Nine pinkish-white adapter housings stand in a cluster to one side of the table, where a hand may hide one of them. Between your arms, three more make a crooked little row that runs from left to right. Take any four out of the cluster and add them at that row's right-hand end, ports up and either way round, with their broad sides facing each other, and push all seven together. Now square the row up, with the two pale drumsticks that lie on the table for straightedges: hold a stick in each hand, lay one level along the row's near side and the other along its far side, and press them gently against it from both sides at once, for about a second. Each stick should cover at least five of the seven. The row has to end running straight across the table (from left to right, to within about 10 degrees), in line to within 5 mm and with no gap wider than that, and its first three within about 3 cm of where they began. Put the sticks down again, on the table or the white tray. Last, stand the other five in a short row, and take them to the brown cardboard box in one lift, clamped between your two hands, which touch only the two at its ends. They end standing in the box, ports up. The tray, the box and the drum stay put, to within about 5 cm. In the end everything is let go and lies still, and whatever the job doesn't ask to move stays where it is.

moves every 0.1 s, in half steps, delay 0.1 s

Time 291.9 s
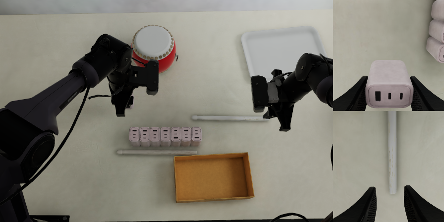C568 R570692329483599501501499600029 L474688338500600501499501400043

hold
L498526500
L498552502
L494574502
L492586502
L492574502
L494558504
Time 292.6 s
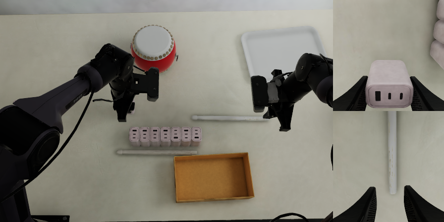C568 R570692329483599501501499600029 L474698337499600500499500400043

L494540504
L494528504
L494518502500502500519
L494512502500502500519
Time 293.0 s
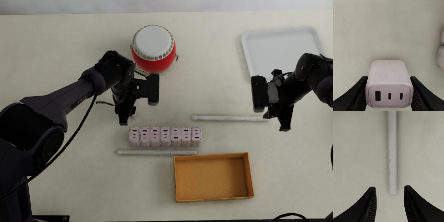C568 R570692329483599501501499600029 L474703337499600501499501400045

L494472500500500500513
L494434500
L474416496500502500500
L451414489502504500500
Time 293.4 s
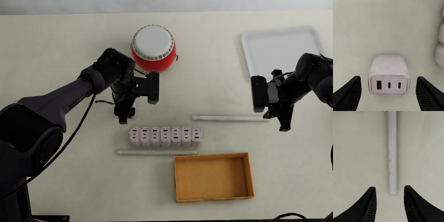C568 R570692329483599501501499600029 L474699337499600500499500400060

L407444477500508504500
L372474463500512506500
L347494453498514508500
L343500455500516506500
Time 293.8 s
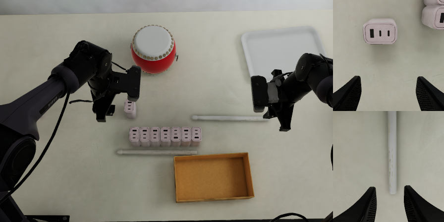C568 R570692329483599501501499600029 L459689333498600500496500400060

L345498461502516506500
L348498463504518504500
L349498461504518506500
L349500459504518506500
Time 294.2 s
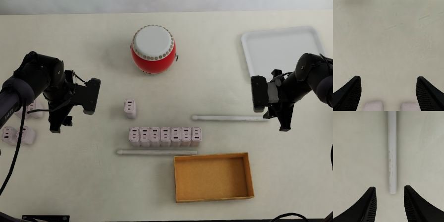C568 R570692329483599501501499600029 L434688326495600499489499401060

L359510460504516506500
L368520464502514504500
L384536469502512504500
L394548470502510504500
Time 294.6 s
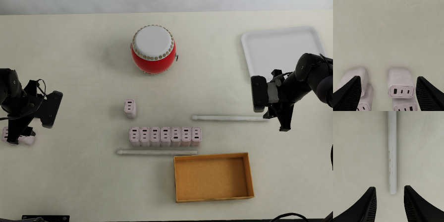C568 R570692329483599501501499600029 L411689320493600500483499402060

L433538480502508502500
L467526488
L490514495
L498512494
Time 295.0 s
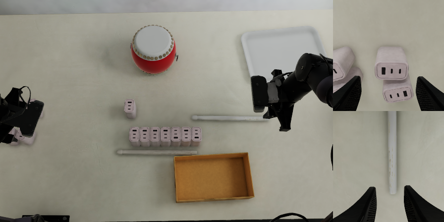C568 R570692329483599501501499600029 L400693318492600503479501402060

L500512494
L500512494
L500510494
L500506498
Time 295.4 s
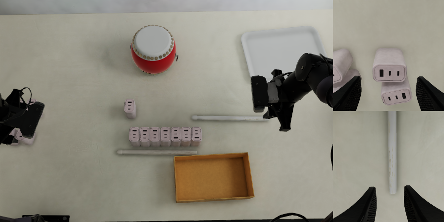C568 R570692329483599501501499600029 L400694317492600502479500402060

hold
hold
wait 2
L498526500
L496552500
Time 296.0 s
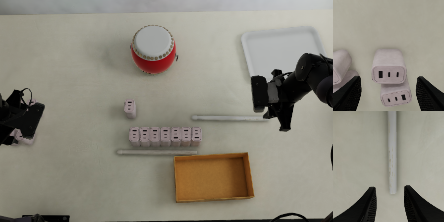C568 R570692329483599501501499600029 L400695317492600502478500402060

L496560500
L496552502
L496532504
L496520504
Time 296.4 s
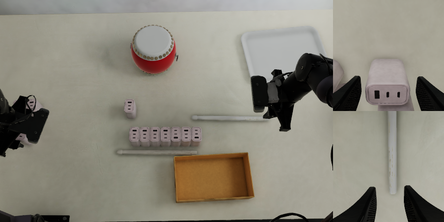C568 R570692329483599501501499600029 L400704316493600501478500402060

L496508502502500502472
L498502500502500502472
L498498500500498502483
L500496500500498500490
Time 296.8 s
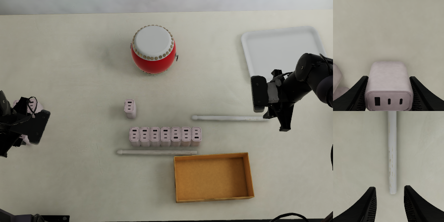C568 R570692329483599501501499600029 L400705317493600502478500403043

L500454500500498500490
L500412500500500500490
L506382502
L512374503
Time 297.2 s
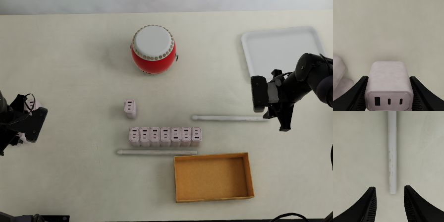C568 R570692329483599501501499600029 L399699317492600502478500402043

L557408511500496498490
L599440522500492498490
L638468532502488496490
L652480535502484498490
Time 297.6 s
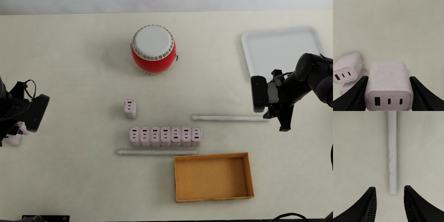C568 R570692329483599501501499600029 L408686319492600502479500402043

L656486537502484498490
L656492537500484498490
L654492537498484498490
L654492537498484498490
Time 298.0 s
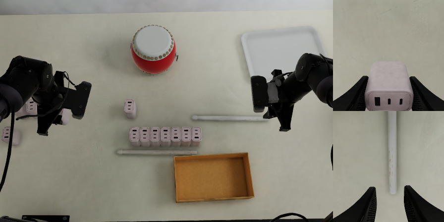C568 R570692329483599501501499600029 L434685326493600502486501401043

L656492535500484498490
L656492533502484498490
L650494531506486496490
L644496532508488494490
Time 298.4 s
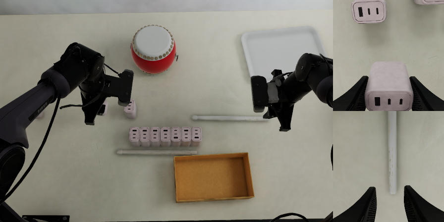C568 R570692329483599501501499600029 L460686332494600503493502400043

L630502528508490494490
L620508527508492494490
L577504516506494496490
L540496506
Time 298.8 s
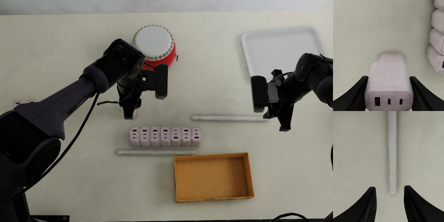C568 R570692329483599501501499600029 L480688337497600507497506400043

L512490501
L506488502
L506488502
L506488502
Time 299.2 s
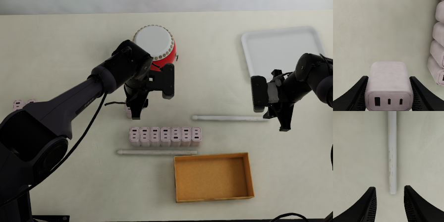C568 R570692329483599501501499600029 L483689338497600507498507400043

L504490500
L502492498
L502496498
L502496500
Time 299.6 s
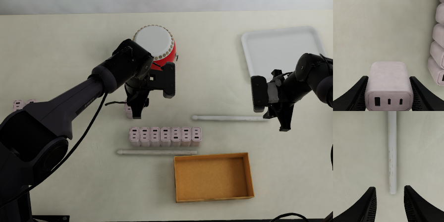C568 R570692329483599501501499600029 L483688338497600507499507400043

L502496500
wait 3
L500526502496500500490
L500554502494500502490
L498578502490500507490
L494592502486500509490
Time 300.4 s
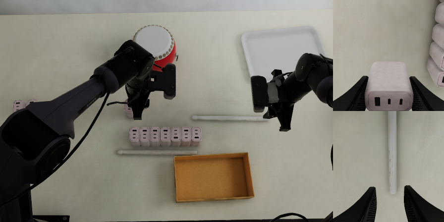C568 R570692329483599501501499600029 L484691338496600505498505400043

L494580502490500507490
L496564504
L500540508
L498532506
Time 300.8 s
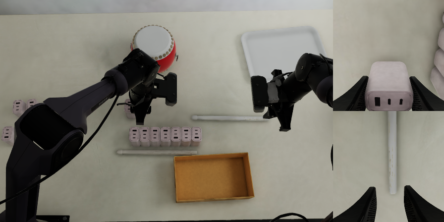C568 R570692329483599501501499600029 L483702337492600501498500400043

L496524502500500500519
L494518500498498500519
L492476498500498498513
L492436498
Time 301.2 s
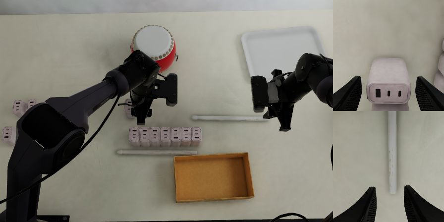C568 R570692329483599501501499600029 L484703338493600501498501400060

L465422492
L439422486502500498500
L392456476498498498500
L358486464494498500500
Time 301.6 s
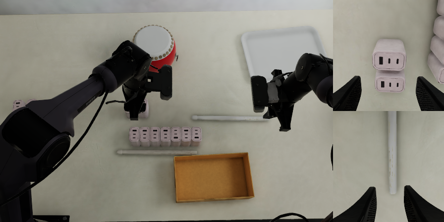C568 R570692329483599501501499600029 L479691337494600504499504400060

L337504461494498500500
L338506465
L342504467502500494500
L344502465502500494500
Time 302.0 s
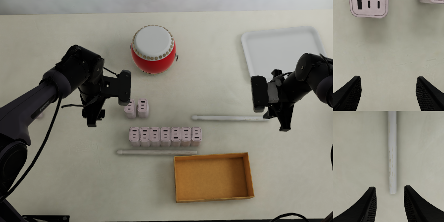C568 R570692329483599501501499600029 L452689330492600500501500400060

L344502465502498494500
L344502463502500494500
L342502463502500494500
L341502461502500494500
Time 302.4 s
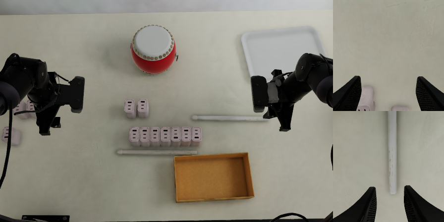C568 R570692329483599501501499600029 L425687325495600500503500400060

L352512465
L362522466
L380540469
L392556472500502496500
